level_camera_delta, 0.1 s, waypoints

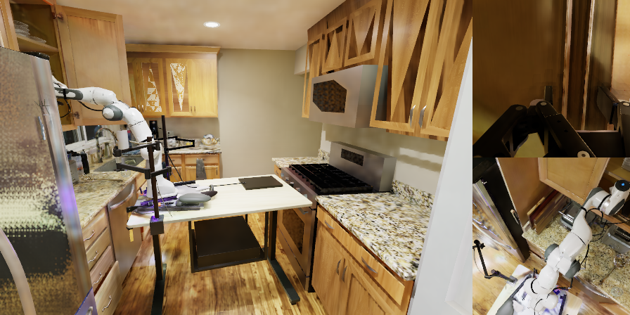R -1327 137 1499, -32 94 10, 95 31 8, 48. Camera 663, 0 24 97, 100 0 0

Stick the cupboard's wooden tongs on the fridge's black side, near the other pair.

R499503503500500500499
